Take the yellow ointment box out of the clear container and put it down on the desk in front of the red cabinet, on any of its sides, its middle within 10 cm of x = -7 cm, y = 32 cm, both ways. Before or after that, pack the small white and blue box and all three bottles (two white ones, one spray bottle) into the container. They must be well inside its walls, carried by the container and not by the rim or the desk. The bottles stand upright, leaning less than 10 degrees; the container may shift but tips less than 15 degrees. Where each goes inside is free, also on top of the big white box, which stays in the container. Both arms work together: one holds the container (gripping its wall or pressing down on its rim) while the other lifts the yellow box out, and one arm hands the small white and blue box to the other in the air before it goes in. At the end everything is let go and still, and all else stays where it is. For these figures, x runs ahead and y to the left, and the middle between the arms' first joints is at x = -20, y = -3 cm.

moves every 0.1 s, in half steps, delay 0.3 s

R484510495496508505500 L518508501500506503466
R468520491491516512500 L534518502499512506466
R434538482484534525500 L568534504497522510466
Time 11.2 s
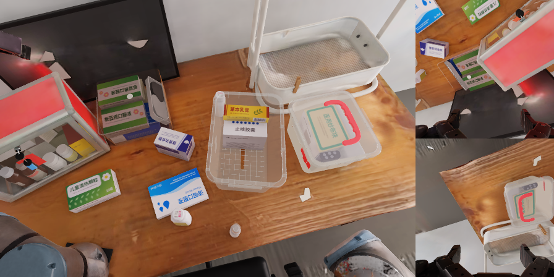C563 R624583310508587549401502513088 L402584339506587549401500514087

R408554474476548535500 L595548506498530514490
R376574465469564546500 L630566510496542518476
R352588459464576555500 L657578512496550521492
R335598454459584561500 L677590512494558525500
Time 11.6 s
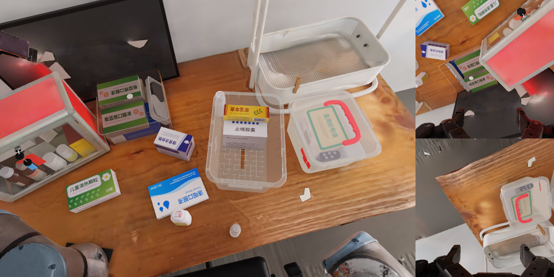C563 R620585309507588546402498520088 L406585339507587549402498518070

R324602450455590564500 L690594512495562526500
R319604449454592565500 L697598512494564529500
R317606447452594566500 L698600511494564529500
R315606447452594566500 L698600511494564529500
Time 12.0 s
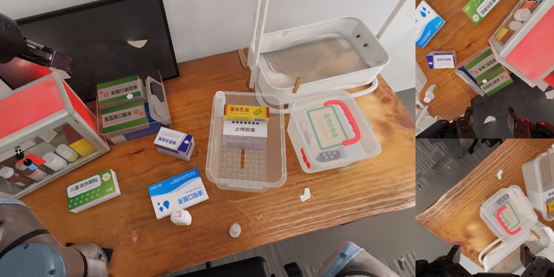C563 R603595305498594533414482548088 L424594341509589545408490537053

R313606448452594566500 L698602511494564529500
R316608451453594568500 L700602512493566528500
R317610453452594569500 L700602512493566528500
R322616459454590565500 L700600512493566528500
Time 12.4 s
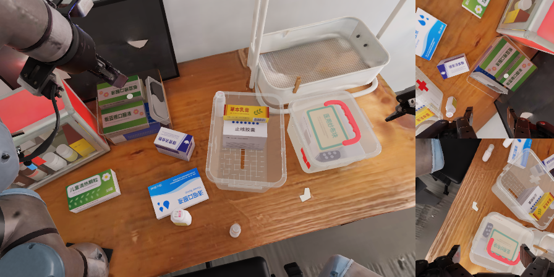C563 R581608299481596518446474580088 L447606342510591541423481560053

R326622466457586562500 L701598511495566526500
R342626476468564547500 L701600511495566526500
R354628482478542531500 L701600511495564526500
R377620490488524517500 L698598514495564526500
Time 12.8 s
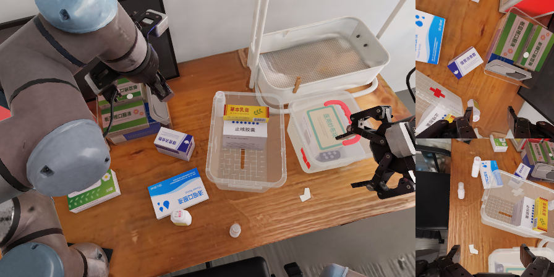C563 R559621293460591512488482598088 L471618344509593535445475579053

R396612495493512508500 L695598513493562528500
R422592499496504505500 L682592513495558526500
R440574500 L668586511495554524500
R460550500 L646574511496548521500
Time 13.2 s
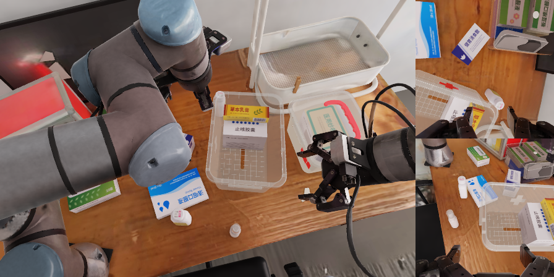C563 R542636292449585512512493599088 L495630345508595531471473592053

R476532501 L626564508496542518500
R487518500 L599550505498532514500
R494510499 L578538504498526511500
R497504500 L552526503498516507500
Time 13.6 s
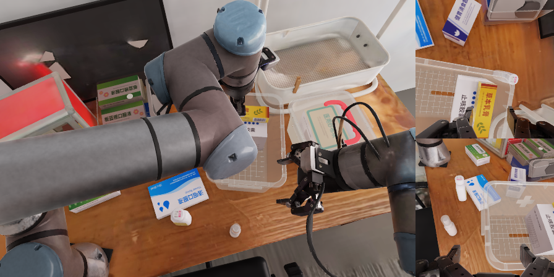C563 R534646292448584512513494599088 L515640347504596527495473596053

L532516503498510504500
L518508501500506503500
L510504500
L506502501
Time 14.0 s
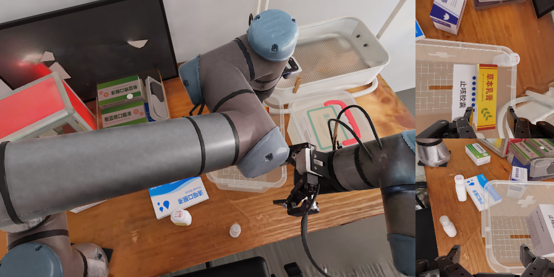C563 R533647292448584512513494599088 L525645347503597526508474596053

hold
hold
hold
hold
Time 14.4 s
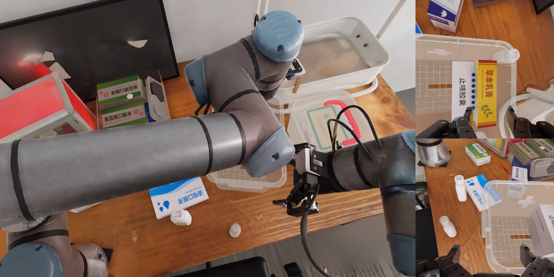C563 R533647292448584512513494599088 L527646348502597526510474596053

R492516503499500498460
R485532506500500500460
R479542508500500500460
R479548508
R482538506500500500460
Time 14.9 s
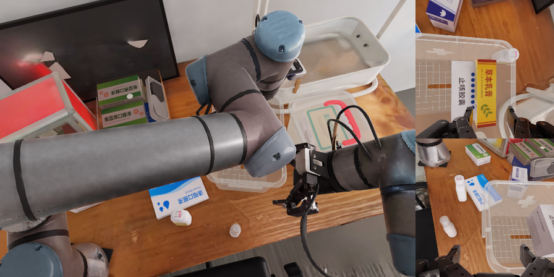C563 R533648292448584512513494599088 L527646348502597526510474596053

R488526504500500500460
R494514502499500498460
R498508501500500497460
R500504500500500497460
